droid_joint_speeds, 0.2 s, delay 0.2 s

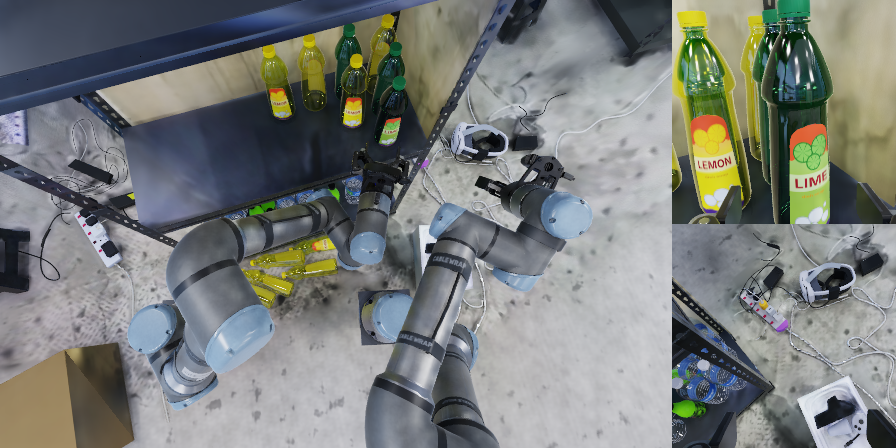R joints -120 -62 -130 -50 100 -1, 302 -578 840, 48 -8 -87, -41 -90 -14, 87. L joints -148 -125 -99 27 134 -10, 435 -295 845, 95 -22 -22, -24 -97 -4, 80. Camera 3 -151 1677, 26 -1 -97, -4 -100 0

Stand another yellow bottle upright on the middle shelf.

[0.04, 0.02, -0.02, 0.00, -0.02, 0.00, 0.02, -0.10, 0.77, -0.57, -0.26, -0.34, 0.35, 0.08]
